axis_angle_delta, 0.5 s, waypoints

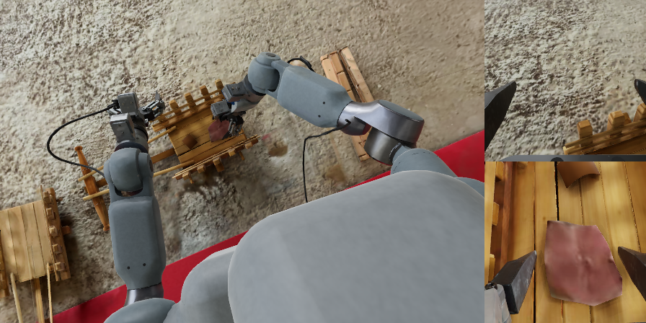R 442 31 58, -11 53 -84, 99 13 -4, 75. L 550 217 240, 82 -12 -56, -14 -99 1, 101. Camera 108 58 1191, 18 -6 -98, -31 -95 0

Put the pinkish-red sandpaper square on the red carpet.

right position: -0.1 0.4 -0.9; rotation: -0.35 0.46 -0.82 0.1; gripper: 7.5
